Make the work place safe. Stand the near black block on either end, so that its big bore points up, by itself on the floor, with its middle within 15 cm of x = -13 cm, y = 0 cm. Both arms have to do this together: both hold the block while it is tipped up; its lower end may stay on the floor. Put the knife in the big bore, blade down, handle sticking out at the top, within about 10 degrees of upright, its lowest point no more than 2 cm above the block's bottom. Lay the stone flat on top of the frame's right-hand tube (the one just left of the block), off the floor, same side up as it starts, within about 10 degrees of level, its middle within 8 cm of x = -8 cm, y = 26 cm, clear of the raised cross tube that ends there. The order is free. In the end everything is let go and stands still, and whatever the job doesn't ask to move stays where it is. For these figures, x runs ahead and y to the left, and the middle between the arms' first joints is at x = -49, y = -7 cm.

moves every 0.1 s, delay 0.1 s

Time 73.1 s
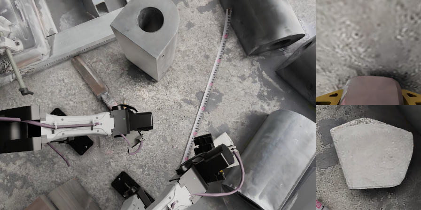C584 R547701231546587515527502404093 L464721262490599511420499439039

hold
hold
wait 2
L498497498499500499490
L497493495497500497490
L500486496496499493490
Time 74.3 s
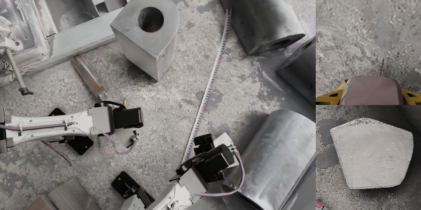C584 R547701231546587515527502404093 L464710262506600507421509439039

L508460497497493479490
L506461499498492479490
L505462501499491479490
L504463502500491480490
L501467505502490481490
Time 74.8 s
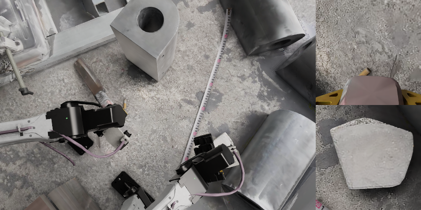C584 R547701231546587515527502404093 L465694262537593508432533434039

L500469508503489482490
L500469512505488481490
L499469515506487481490
L500458515506487481490
L502447515506488480490
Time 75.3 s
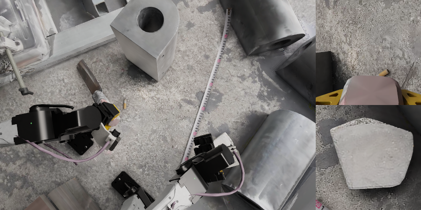C584 R547701231546587515527502404093 L463682262559579514450550429039

L506440514505489482490
L509434514504489483490
L515432510499490484490
L519432506495492485490
L522429505492491483490
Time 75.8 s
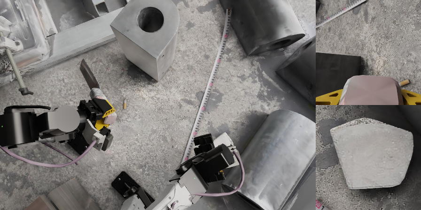C584 R547701231546587515527502404093 L465664264571568518466556425039

L523426505491491480490
L520423505490491478490
L519420506490491477490
L516419505490491476490
L513420505489492476490
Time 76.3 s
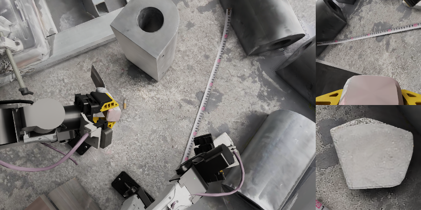C584 R547701231546587515527502404093 L473638265583552517487550414039

L510421505488492477490
L508422505488492477490
L508422504488493476490
L506422504488493476490
L504422504488493475490
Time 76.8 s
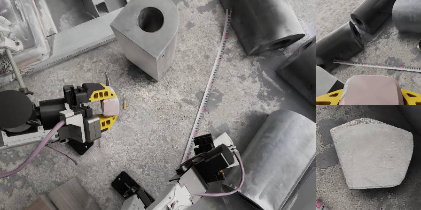C584 R547701231546587515527502404093 L476616266591536519504538408039

L503422505488493475490
L501423507488493475490
L499423510487492475490
L496424512488491475490
L492423513489490474490
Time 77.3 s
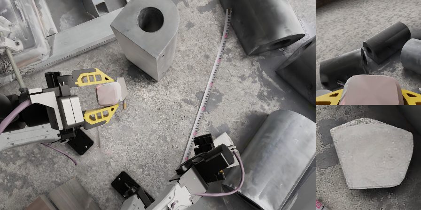C584 R547701231546587515527502404094 L479593269596517524520521404039

L488425517490489474490
L485428522491487474490
L483434528493485475490
L482438531495484476490
L482448535497483480490
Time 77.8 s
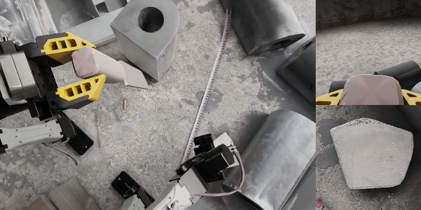C584 R547701231546587515527502404094 L477571278593496537538505407039

L482456538499483482490
L485466526500488486490
L489477526501489490490
L491483527502489492490
L492485530503488493490
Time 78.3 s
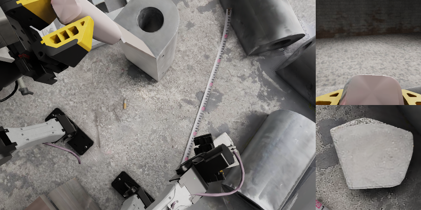C584 R547701231546587515527502404094 L472563294581487558558500419039

L496489520501492495490
L499494520501493497490
L498494520502493497490
L495492520502492497490
L496491517503493497490
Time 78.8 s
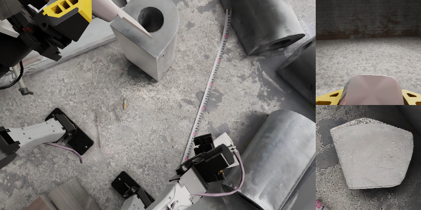C584 R547701231546587515527502404094 L471564303575487565566501425039

L496489511503495496490
L495488510503495496490
L495487509503495495490
L495487509503495495490
L498488505502498495490
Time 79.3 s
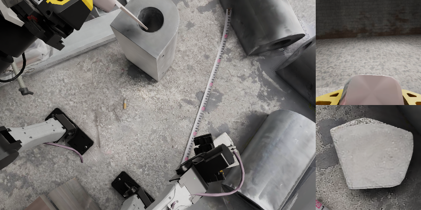C584 R547701231546587515527502404094 L471565306572488568569502427039

L500490500501500496490
L502491497501502496490
L501490497501502496490
L501490497501501496490
L501489497501501496490
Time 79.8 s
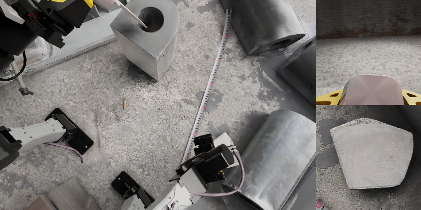C584 R547701231546587515527502404094 L471565307572488569569502428039

L500488498502501495490
L499487498502500495490
L499487497502501495490
L499486497502501495490
L499486497502500495490
L500486497502501494490
L499486498502500494490
L498487498502500495490
L500490498503500495490
L502494499503500496490
L503495502503500495490
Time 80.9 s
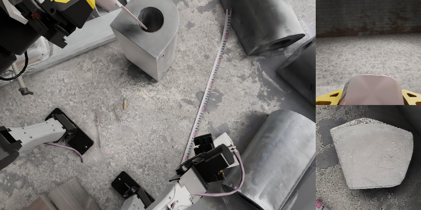C584 R547701231546587515527502404094 L472567308572490569569502428039

L502491503504500493490
L498487498505501490490
L494487494505501490490
L495496493503501492490
L497502495502501493490
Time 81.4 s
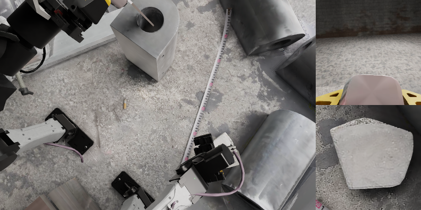C584 R547701231546587515527502404094 L476573311572488568569502428039

L503510501500501495490
L508515506498501497490
L512517510496501499490
L514517512496500500490
L516515515497500500490
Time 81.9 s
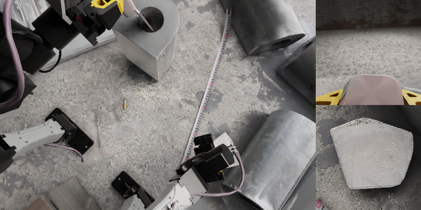C584 R547701231546587515527502404094 L479584314573494568568501427039

L514510514
L516514516497499500490
L516516515496499500490
L515513514497499500490
L516515516497499500490
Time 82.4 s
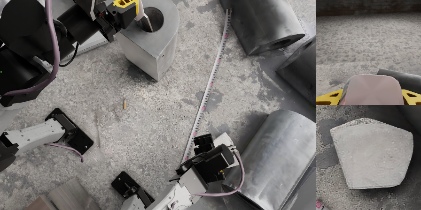C584 R547701231546587515527502404094 L486598321573506568568501427039

L517516517497499500490
L518518518497499501490
L518520518496499501490
L518521517496499501490
L518520516497499501490
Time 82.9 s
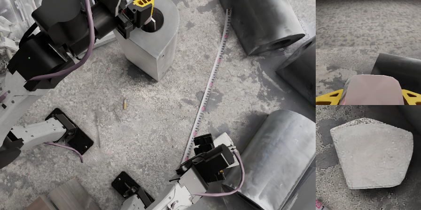C584 R547701231546587515527502404094 L492611327572518567568500427039

L515520513498499500490
L512520511499498499490
L506517505
L502513502501498497490
L501516500498498500490
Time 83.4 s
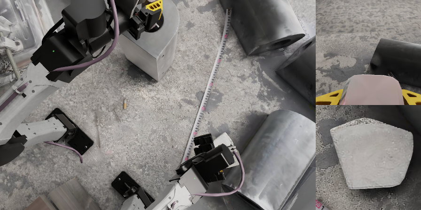C584 R547701231546587515527502404094 L496626331571525566568500427039

L500517499496499502490
L500507500496498504490
L500503501495498506490
L500505502494498508490
L503502505495498507490
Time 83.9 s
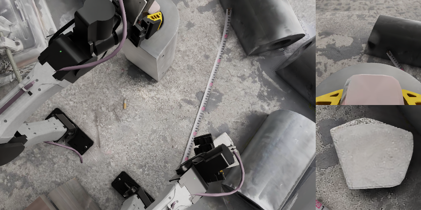C584 R547701231546587515527502404094 L495636329568538562568498427038

L502508505496498506490
L502514505497498505490
L501518504497498505490
L501522503496498506490
L499519501500498502490
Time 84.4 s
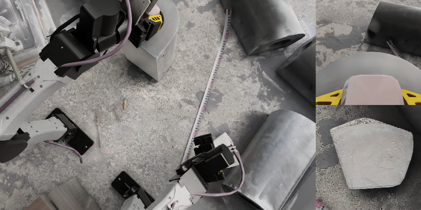C584 R547701231546587515527502404094 L495639329566545560568498426038

L497515499504498498490
L496513499504498498490
L496502499504498497490
L498505501501497498490
L500508501
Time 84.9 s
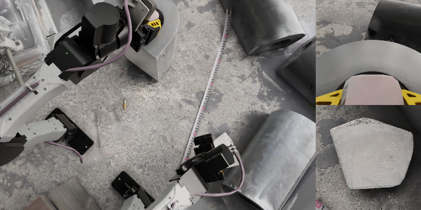C584 R547701231546587515527502404094 L494644329567541561567500426038

L500511502
L500512503499497500490
L501513503499497500490
L501513503
L501513503498497502490
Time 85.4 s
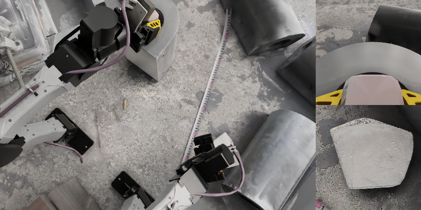C584 R547701231546587515527502404094 L494644329568538562567500426038

L501513503498497502490
L501513503498497502490
L501513503498497502490
L501513503497497502490
L501513503497497502490
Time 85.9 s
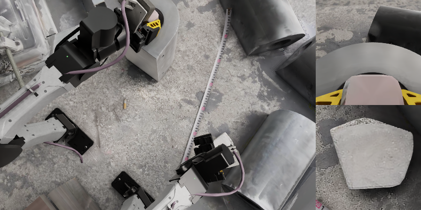C584 R547701231546587515527502404094 L494644329569537563567500426038

L501513504497497502490
L501513503497497502490
L501513503497497502490
L501513503497497502490
L501513504497497502490
L501513503497497502490
L501513503498498502490
L501513503498497502490
L501513503497497502490
L501513503497497502490
L501513503497497502490
L501513503497497502490
L501513503497498502490
L501513503497497502490
L501512503498498502490
L501513503498498503490
L501513503497498503490
L501513503497498502490
L501512503497498502490
L501512503497498502490
L501512503498498502504
L501511503498498502500
L502510503498499502509
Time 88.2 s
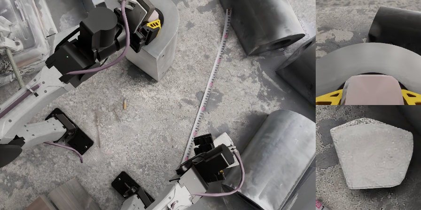C584 R547701231546587515527502404094 L494644329569537563568500426038

L502508503
L502507502499499501514
L503505502500499501506
R500508499 L502504500499500501509
R501515497499499501500 L502502498499501501505
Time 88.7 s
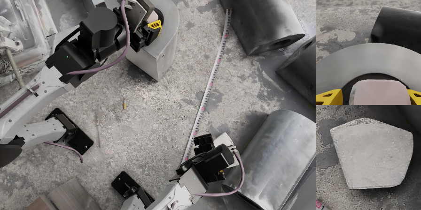C584 R547701232547587516527502404094 L494644329567537564569501428048

R500524494 L499496495499501501508
R500531492497499503500 L497490492499502501505
R500536493497498503500 L490481487
R499537494497497502500 L486472484500501499500
R498535495497496503500 L479464482
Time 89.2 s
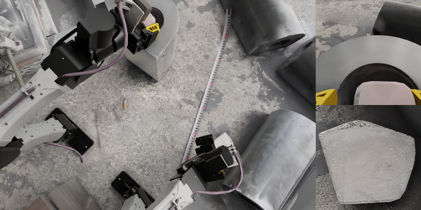C584 R550708231550585515527501404094 L490644327565541564570501428057

R497531496497496503500 L474456483504499496500
R497524497498497503500 L479455486505500494500
R496520498498498503500 L475455487506498494500
R497518498499498503500 L471460487504498495500
R497518499499499503500 L467461486504497495500
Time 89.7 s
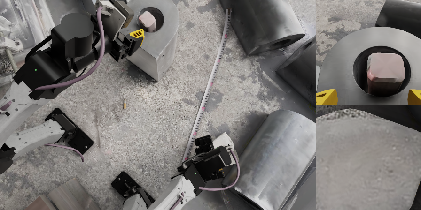C584 R551716230550585515530499405094 L480637320563543565571501430057

R497518498499499504500 L465458485505497494500
R496518499499499504500 L466458483505498494500
R497517499500499504500 L466459482505498495500
R496515498500499504500 L479466487505500495500
R495514498500499504500 L479467487504500495500
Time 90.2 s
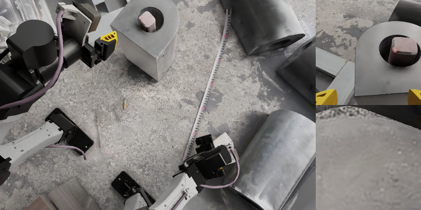C584 R552719230550585515530499405094 L465628315558541570577501436057

R496514499500498503500 L475469486503499496500
R496515499499498503500 L468466483504498496500
R495514498499499504500 L479467485505500496500
R494512498499499504500 L480467484505501496500
R495510498500499503500 L477469484504501497500
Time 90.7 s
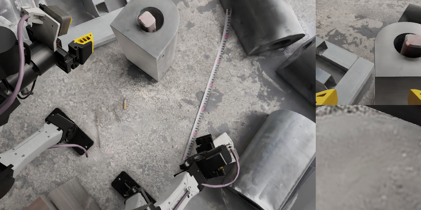C584 R552721231549586515531499405094 L452621310554541574581500441057

R495510498 L472469483504500497500
R495511498499499503500 L475465480506502496500
R494511498499499503500 L481467480506504496500
R495510498499499503500 L488472482506505497500
R495509498500499503500 L498477486506507498500
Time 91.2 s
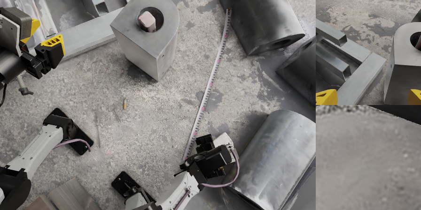C584 R553722231549586516531500405094 L438615306548540578586499448057

R494509498500499503460 L501480488505508498500
R494509498499499503460 L500482489504506498500
R494509497499500503460 L502482492505506498500
R496506499499500502460 L505485495504506499500
R497503500499500502460 L506488497503505499500
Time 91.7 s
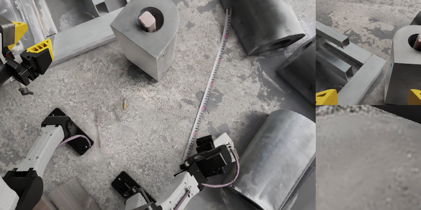C584 R553722231549585517531501405084 L435612302549538578585499447057

R499501501499500501490 L505489498503504499500
L504489498503503499500
R500497499 L504489498503503499500
R500494499 L504489499503503499500
R501492499 L504489499503503498500
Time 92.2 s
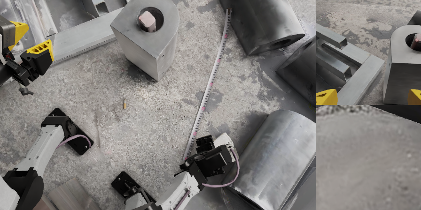C584 R552722231548586516531500405084 L435611302551538578584499446057

R502493500 L504489499503503498500
R503493501 L504489499503503499500
R503493502 L504490499503503499500
R504493502 L503490499503502499500
R504493501 L503490499503502499500
R504493501 L503490499503502499500
R504493502 L503490499503502499500
R504493502 L503490499503502499500
R504493501 L503490499502502499500
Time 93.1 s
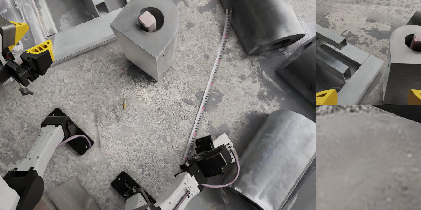C584 R552722231547587515531500405084 L436611302551537578584500445057

R504493501 L503493499
R504493502 L502496500
R504493502
R504493502
R504493501
